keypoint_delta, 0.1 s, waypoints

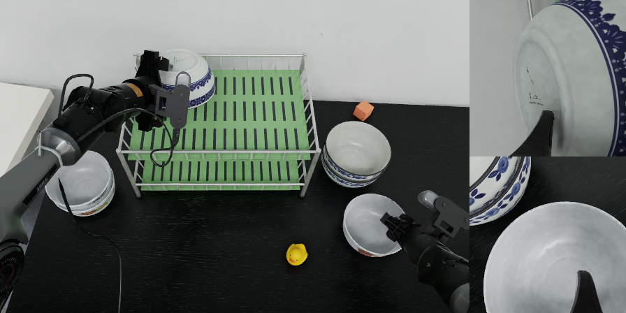R 353 741 284, 15 78 60, 81 25 -52, 40. L -132 587 514, 26 64 73, -16 77 -62, 82. Camera 859, 1 85 52, 100 -1 0

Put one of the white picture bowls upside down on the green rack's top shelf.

R510510503498510490506506483 L498506509498468535492512488
